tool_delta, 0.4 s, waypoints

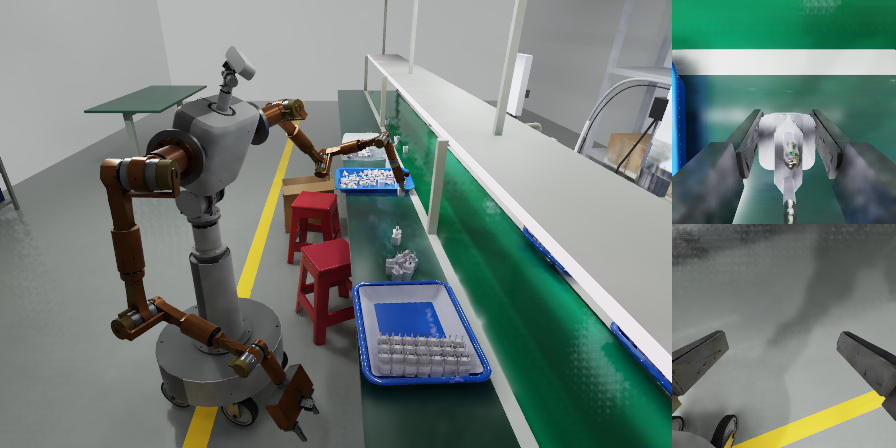R -78 1046 785, 46 87 -17, -32 -1 -95, 84. L 334 757 1886, 37 93 0, 1 0 -100, 32. Base. Head 48 45. Camera 857, 0 45 89, 100 0 0

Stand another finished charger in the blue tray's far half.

R500500500500500500500 L505359507498500504468 B500500500
